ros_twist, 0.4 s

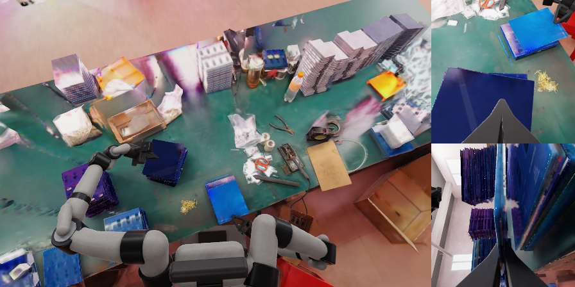R 183 -114 51, 68 74 -5, -5 -2 -100, 3. L 427 226 308, -6 -74 -67, -100 8 0, 0. Camera 48 -16 1354, 38 -2 -92, -5 -100 0

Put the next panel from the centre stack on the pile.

right_twist: {linear: {x: 0.001, y: 0.001, z: -0.018}, angular: {x: 0.00, y: 0.00, z: 0.00}}
right_gripper: {position: 0.000}
left_twist: {linear: {x: 0.000, y: 0.000, z: 0.000}, angular: {x: 0.00, y: 0.00, z: 0.00}}
left_gripper: {position: 0.000}
